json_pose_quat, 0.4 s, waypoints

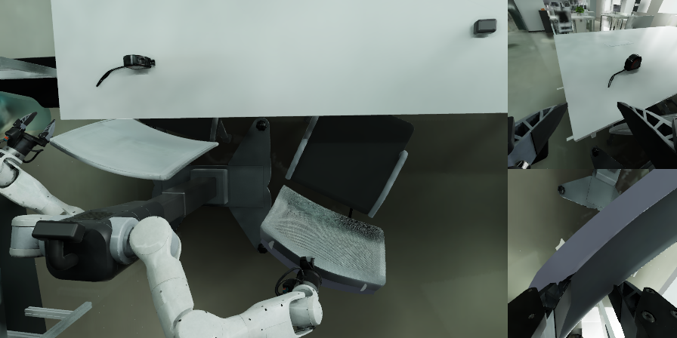R -147 -643 165, 17 -13 -98, 95 28 13, 37. L 360 397 148, 76 -33 -56, -39 -92 2, 80. Camera 322 -642 1306, -12 18 -98, -1 -98 -18
{"right": {"position": [-0.147, -0.643, 0.165], "rotation": [0.108, 0.599, 0.793, 0.001], "gripper": 0.037}, "left": {"position": [0.360, 0.397, 0.148], "rotation": [0.100, 0.867, -0.172, 0.458], "gripper": 0.080}}

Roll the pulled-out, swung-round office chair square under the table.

{"right": {"position": [-0.124, -0.656, 0.164], "rotation": [0.116, 0.580, 0.806, 0.005], "gripper": 0.000}}
